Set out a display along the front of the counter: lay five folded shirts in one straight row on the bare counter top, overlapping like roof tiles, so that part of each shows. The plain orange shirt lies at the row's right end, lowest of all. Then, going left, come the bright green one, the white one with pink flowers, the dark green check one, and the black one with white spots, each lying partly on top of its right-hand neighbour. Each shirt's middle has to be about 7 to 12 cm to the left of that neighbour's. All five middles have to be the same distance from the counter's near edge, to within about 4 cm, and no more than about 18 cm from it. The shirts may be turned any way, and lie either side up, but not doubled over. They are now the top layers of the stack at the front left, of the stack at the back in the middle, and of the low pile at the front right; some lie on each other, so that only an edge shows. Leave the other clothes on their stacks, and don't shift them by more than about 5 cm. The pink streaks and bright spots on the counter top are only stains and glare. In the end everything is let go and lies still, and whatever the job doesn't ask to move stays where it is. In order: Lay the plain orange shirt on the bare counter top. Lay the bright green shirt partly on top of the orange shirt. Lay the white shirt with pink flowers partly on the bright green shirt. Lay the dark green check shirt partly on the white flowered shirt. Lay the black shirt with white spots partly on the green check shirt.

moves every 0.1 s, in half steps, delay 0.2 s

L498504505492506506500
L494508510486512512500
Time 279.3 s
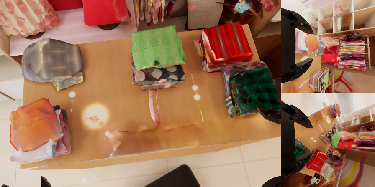C572 R592678310437559551562499579103e629688215 L411675246478525594598503522104e476701140

L490516519475522522493
L488520524467528531493e371438448
L489522526463530533490e360422454
L489524526463530533493
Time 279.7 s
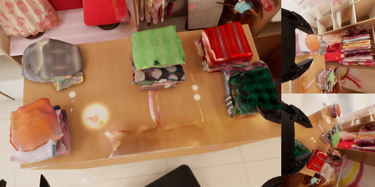C572 R592678310437559551562499579103e629688215 L409677249485534593598516510101e464696136

L487522527463530533492
L489522526462530531494
L488522524463530533492
L486522525463530533494
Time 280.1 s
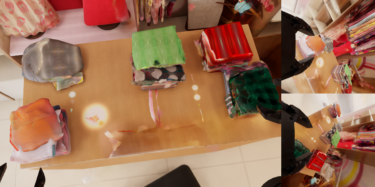C572 R592678310437559551562499579103e629688215 L406681254493554584591537483092e438679131

L485524524462530531492
L485522524463530533494
L485522524463530533492
L486522521463530533494
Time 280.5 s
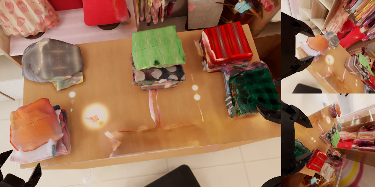C572 R592678310437559551562499579103e629688215 L404686259495573569575548455083e419658136

L484522517463530533492
L488522515463530533494
L487534518468526528494
L486544521474520523500
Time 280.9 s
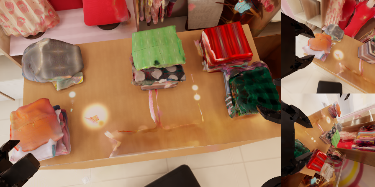C572 R592678310437559551562499579103e629688215 L401690263489586550551548429075e409635147

L486568516484510513500
L491586514493504504500
L498562501
L502526495
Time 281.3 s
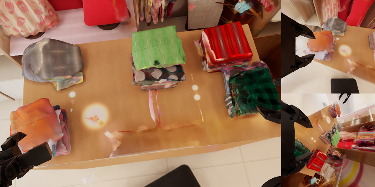C572 R592678310437559551562499579103e629688215 L398699268482590541536544418071e406619160

hold
hold
hold
L496526522500498500500
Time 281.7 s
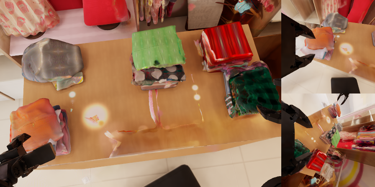C572 R592678310437559551562499579103e629688215 L398705267483591539536542417071e406619163

L493552542500496500500
L495558530
L498548513
L498532505497500499491
L498522505500500500491
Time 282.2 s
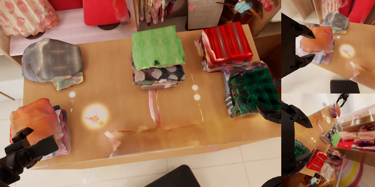C572 R592678310437559551562499579103e629688215 L397712274482590539537543418071e405618172

L501516497497500499460
L500508496497500499460
L498504496500500500460
L496502497500498500460
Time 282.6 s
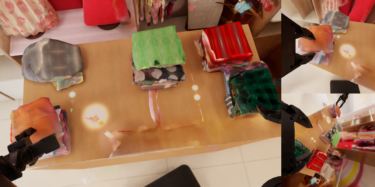C572 R592678310437559551562499579103e629688215 L397715275483590539537543418050e405618174

L500504491497498499469
L500504491497498499472
L500494491497500499474
L503482492497500499475
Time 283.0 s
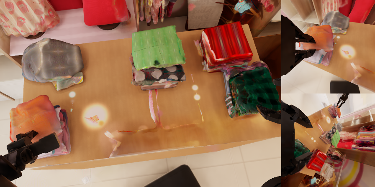C572 R592678310437559551562499579103e629688215 L396714276482590540537544418026e405618174

L501450493499500498476
L500424496500500500478
L498400501501498502480
L500386504503500501484
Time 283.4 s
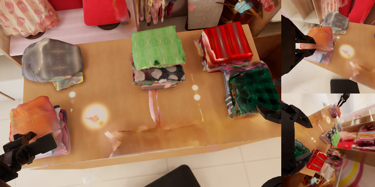C572 R592678310437559551562499579103e629688215 L397707275483591538537542417019e405616172

L499422507504500500485
L496466509504500503485
L500496500500500500485
hold
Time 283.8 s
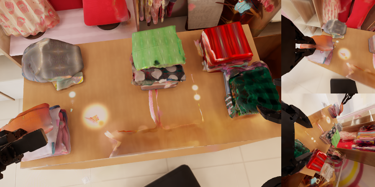C572 R592678310437559551562499579103e629688215 L397691275482590539538543418016e407613168

hold
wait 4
L510492502503510501490
L521484505507522501490
L535472511514536501490
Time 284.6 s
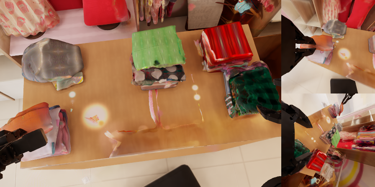C572 R592678310437559551562499579103e629688215 L397691275483590539536543417015e407613167

L543464513519546501490
L547466511521550500490
L544472511520548503490
L550482510516548501490
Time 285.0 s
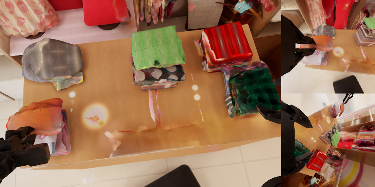C572 R592678310437559551562499579103e629688215 L407684278498585553506553416015e406619159

L558488512512552501490
L565506511504552500490
L575518510500552500490
L581530507500554500490
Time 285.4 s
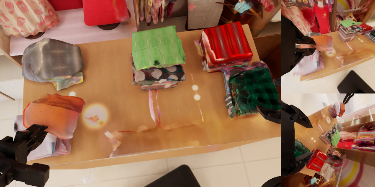C572 R592678310437559551562499579103e629688215 L419682280517580558479560423015e406620159

L581536507500556500490
L582540506498554501490
L583540508496554502490
L588540508497556499490
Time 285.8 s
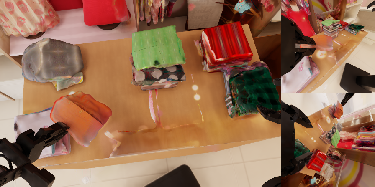C572 R592678310437559551562499579103e629688215 L436686281538579548451562439015e406614173

L589540510497556499490
L589540510497556499490
L592536512500556500490
L604536517500540500490
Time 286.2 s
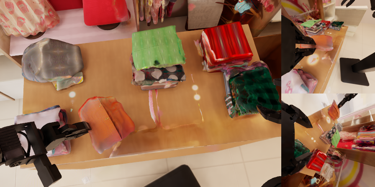C572 R592678310437559551562499579103e629688215 L453692282554579529430561463015e410612195

L619536521497526499490
L628534520497516499490
L635534524497508499490
L634532522497506499490
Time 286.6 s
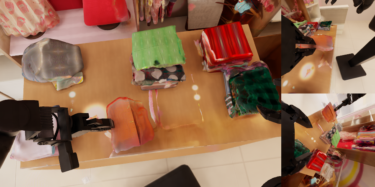C572 R592678310437559551562499579103e629688215 L473699287559579515423561481015e418615213

L634534522498508501490
L636534523500508500490
L637534520498508501490
L622554517496508502490
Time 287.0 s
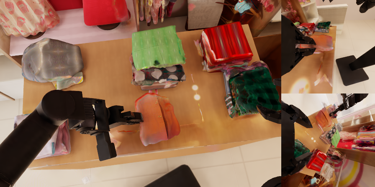C572 R592678310437559551562499579103e629688215 L499705293559580513422560484015e427617225

L610574519497506504490e567564558
L570602508497504511490e552580543
L544616497497502511490
L520618494495500512490
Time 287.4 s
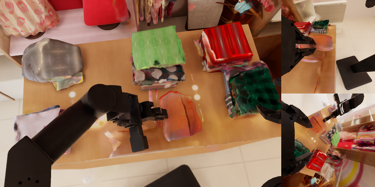C572 R592678310437559551562499579103e629688215 L520717298556582510419557486014e440625237

L509614491495500512490
L503592494497500511490e525572505
L503572492497500508490e515570499
L509536495497500499519
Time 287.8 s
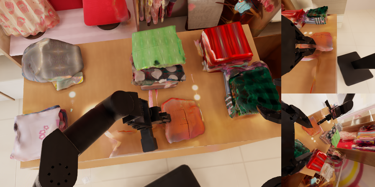C572 R592678310437559551562499579103e629688215 L522739298548587509414549486014e448637241

L506514494497500499519
L505502497500500500516
L504500498500500500507e495514496
Le498514496
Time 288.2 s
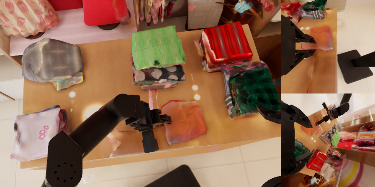C572 R592678310437559551562499579103e629688215 L523745298546588508413547485028e449645241

L504502498
hold
hold
hold
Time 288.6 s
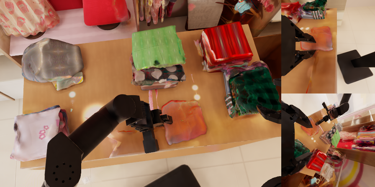C572 R592678310437559551562499579103e629688215 L523745297546588508413547485032e449646241

hold
hold
hold
hold
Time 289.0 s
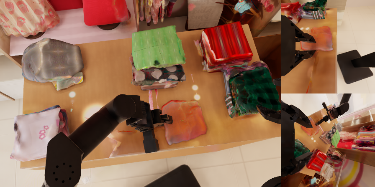C572 R592678310437559551562499579103e629688216 L523745298546588508413547485032e449646241

R476498510502496490500 L495486498500500500507
R451498519501490481500 L490470498500500500507
R409496530504480469492 L466442500501492497513
R386494542506476460492 L447424498501486497510e422472460
R370492541506472456488 L417420496503476496507e398470436
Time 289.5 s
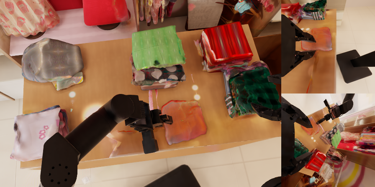C572 R586678313441564549559493580103e633684223 L522742296546588508413547484038e445644239

R374494544507466458492 L406420493503466494500
R424492524503484471495e542332614 L433454493503478496500
R430488530502494470493e523274612 L434450494503478496500
R404478542506490460494e493162615 L417438489503470496500
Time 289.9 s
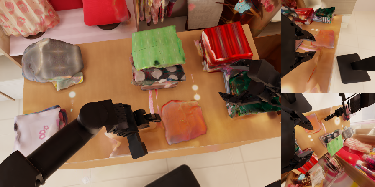C572 R563679322450577541537476590091e641665253 L507728295546587516418549471046e428638227

R364470551508482446490e420064623 L391426490504464495500
R363468566510488438493e334040610 L391430485503464494500
R362468591515498433490e244086597 L384440482501458497505
R328474593515490431493e172180590 L382448478500456500505
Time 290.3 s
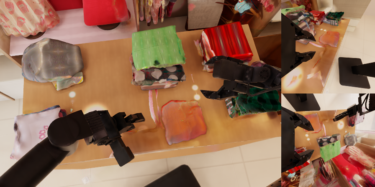C572 R548679324458584535517469594083e638633267 L490716292545585527427552455046e415633212

R305500580515478433490e148290579 L381454472499456503507
R299530561511470440493e161390561 L379460469499456503505
R350576529505476461500e266480549 L381462468498456501507
R427600511500490487500e391536542 L379464469498456501506
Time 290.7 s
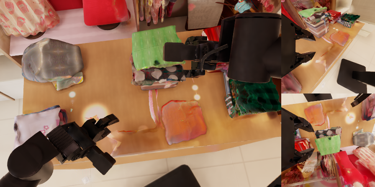C572 R529674340487591540500459591073e606587279 L467707287534586538444551435052e406630190

R492566506 L380464470498456501508
R500524500 L382462470498456501506
L382462470498456501507
L382462470500456500505
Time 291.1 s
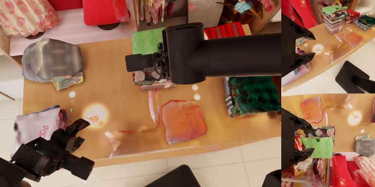C572 R515687342494591540488459591071e580587286 L442700281520587544466549419060e404630172

L382462470501456502508
L382462470499456503506
L433474484500474500500
L476488497502492499500
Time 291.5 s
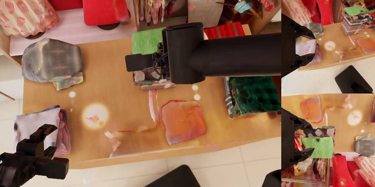C572 R515687343494591540488459591071e579587286 L418694274504588547493547412067e405631159

L498498501
L498498501
hold
hold
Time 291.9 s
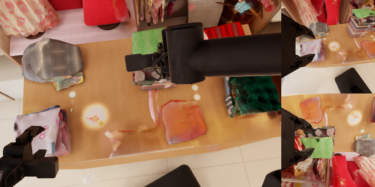C572 R514687343494591540488459591071e579588286 L413692273501588547499547412069e406631156

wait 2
R505528513
R508556528501500497500
R513560525
R508546516
R504528512499500498491
R505520509499500498491
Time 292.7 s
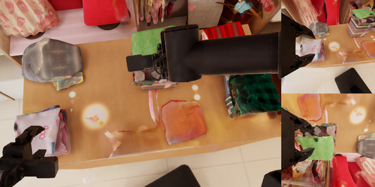C572 R515695347495591541488459590071e577592289 L413691273501588547499547412069e406631156

R505510504500500500460
R505502502500500500460
R504498500500500500460
R504498500499500498462
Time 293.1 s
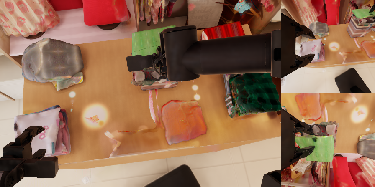C572 R515698348495591541488459590047e577593290 L413691273501588547499547412069e406631156

R505502497499502498472
R505502497499502498476
R505490497497500499477
R505478497497500499479
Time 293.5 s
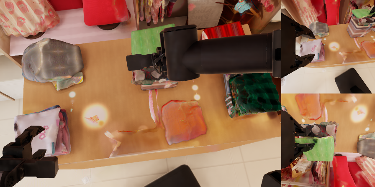C572 R514697348494591541488458590023e577593290 L413691273501588547499547412069e406631156

R506448499499502498480
R506424499500500500482
R500398504503500501484e521464475
R500386504503500501486
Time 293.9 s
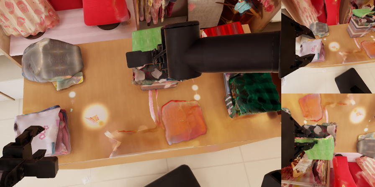C572 R515691347495592539488460591016e578590288 L413691273501588547499547412069e406631156

R495426503503500501487
R499470507503500501487
R504498503
R504498503
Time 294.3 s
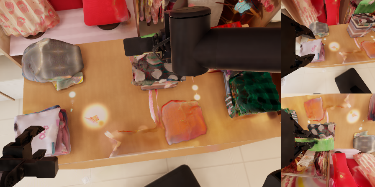C572 R515674348495591540488460591014e580584283 L413691273501588547499547412069e406631156

R504498503
R504498503
hold
hold
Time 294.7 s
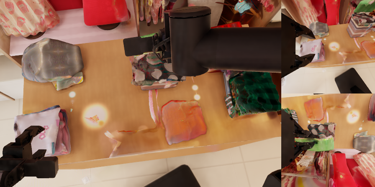C572 R515674348495592540488460591014e580584283 L413691273501588547499547412069e406631156

hold
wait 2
R502482495510494502490
R505466488518486504490
R508448469530476509490
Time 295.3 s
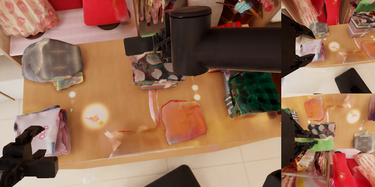C572 R515674348495591541487458590014e582583283 L413691273501588547499547412069e406631156

R513438457538468512490
R517454441523454508490
R520472435506446503490
R531494430498448501490
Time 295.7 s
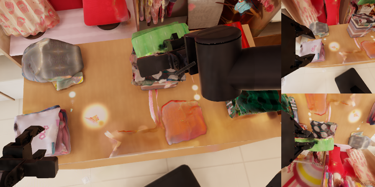C572 R518664343480580557473440576014e598582278 L413691273501588547499547412069e406631156

R531500427498448501490
R533504426499448503490e634608463
R533504426499448503490e624644469
R528504424497446504490
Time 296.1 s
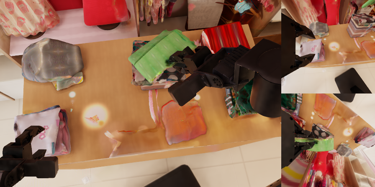C572 R523662329460580546446439558013e624592270 L413691273501588547499547412069e406631156

R520498435498452505490
R505492459499470507490
R519490458503464505490e519450442
R532498445501452502490
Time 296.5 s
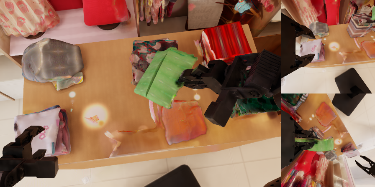C572 R528664314446580528430440538013e642617264 L413691273501588547499547412069e406631156

R532514449500450500490
R521522457501450502490
R496562459498462501490
R479598461498474501490
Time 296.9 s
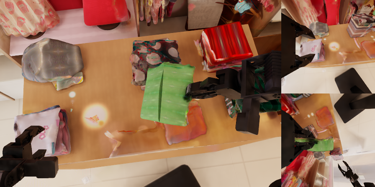C572 R532665303439579508422438510013e644613258 L413691273501588547499547412069e406631156

R468622465496478500490
R466626478496482500490
R471628493495490503490
R480628501495498503490
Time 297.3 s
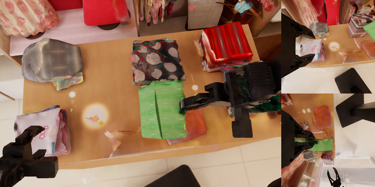C572 R529685298439579498421439493013e643626266 L413691273501588547499547412069e406631156

R498628510
R508624511495500498490
R526616511495500491490e487566500
R534606509498500488490e488554495
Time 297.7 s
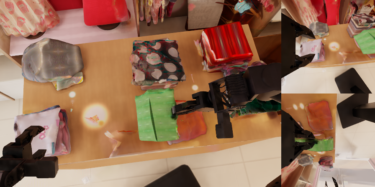C572 R526711300438579496422438491013e639642271 L413691273501588547499547412069e406631156

R542590507499502485490
R547578503500502482490
R547568500500500482490
R544560497499500485490
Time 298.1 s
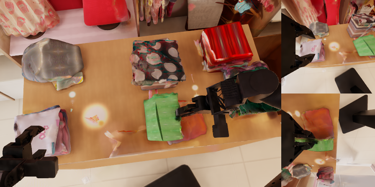C572 R534731303447584496416446492013e637651271 L413691273501588547499547412069e406631156

R526534498500500491521
R509510495498500496521
R503502496499500498518
R499500498500500500507
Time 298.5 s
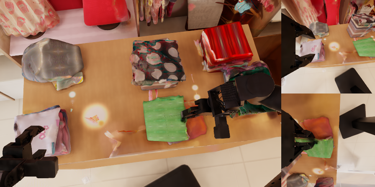C572 R541740303454589496412454491020e636653270 L413691273501588547499547412069e406631156

hold
hold
hold
hold
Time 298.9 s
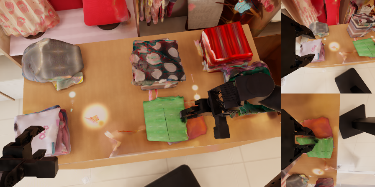C572 R541740303454589496411454492032e636653270 L413691273501588547499547412069e406631156

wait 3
R504486500500500500507 L483508489498494501500
R510474502500500500507 L467514477496486500500
R526452507500500500516 L445530456493476499500
R540436508500500500513 L433540445493470499500
R566434517503500501516 L439556449493476499500
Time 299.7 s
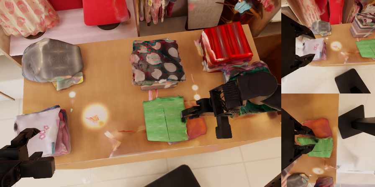C572 R542737302454589495412454492039e638649270 L408693270497589546506546411069e406632154

R585440519501500502510 L454562461493484499500
R599444520499500498513 L466570475496492500500
R601444524501500497509 L475570484
R600444522502502499513e498398474 L489546488
